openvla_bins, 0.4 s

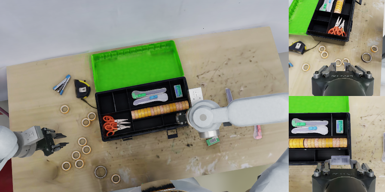R 159 77 1212, -4 6 100, 98 -17 5, 51. L -281 158 1163, 42 7 91, 39 89 -24, 23. Camera 1340, 0 -27 -96

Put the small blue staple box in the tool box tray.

108 129 153 127 129 129 87 128 128 128 128 128 128 56
